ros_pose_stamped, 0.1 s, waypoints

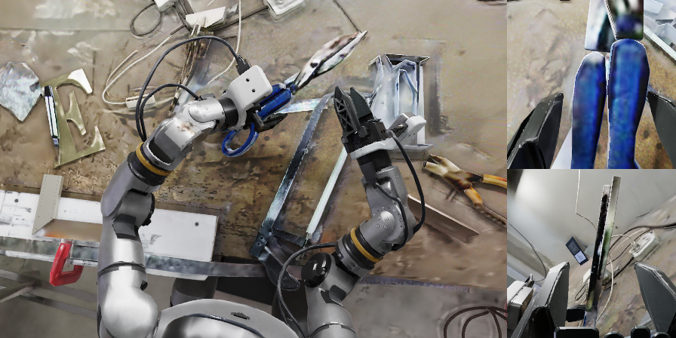R 423 -81 175, 82 57 5, 41 -53 -74, 50. L 409 35 98, 57 -61 -56, -71 -70 4, 62. Camera 152 4 802, 18 5 -98, 25 -97 0
right_pose: {position: {x: 0.4234, y: -0.0813, z: 0.1747}, orientation: {x: -0.684, y: 0.079, z: -0.546, w: 0.478}}
right_gripper: {position: 0.0501}
left_pose: {position: {x: 0.4094, y: 0.0351, z: 0.0985}, orientation: {x: 0.817, y: -0.334, z: 0.427, w: 0.196}}
left_gripper: {position: 0.0620}

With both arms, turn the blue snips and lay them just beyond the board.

right_pose: {position: {x: 0.4250, y: -0.0581, z: 0.1784}, orientation: {x: -0.668, y: 0.071, z: -0.545, w: 0.501}}
right_gripper: {position: 0.0504}
left_pose: {position: {x: 0.4150, y: 0.0274, z: 0.1208}, orientation: {x: 0.791, y: -0.332, z: 0.470, w: 0.206}}
left_gripper: {position: 0.0517}
